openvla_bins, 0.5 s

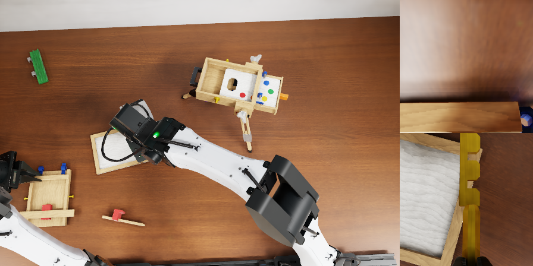R -134 15 857, -25 -3 97, 86 -46 21, 8. L -438 120 891, 58 26 77, -4 -94 35, 12. Camera 896, 0 -37 -93

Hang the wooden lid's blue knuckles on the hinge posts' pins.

149 128 168 128 129 122 0 128 128 128 128 128 128 0
